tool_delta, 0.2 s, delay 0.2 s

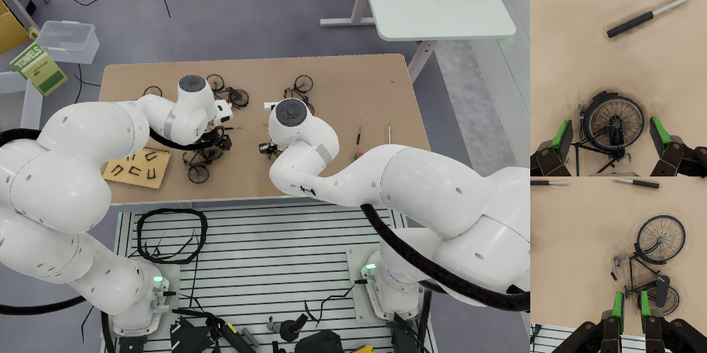R 42 925 503, -4 97 24, 98 -1 21, 17. L -192 1012 563, 0 100 0, 95 0 -31, 81. Camera 1028, 0 91 41, 100 0 0

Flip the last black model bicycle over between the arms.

R500500500500500500499 L498502513500500500496
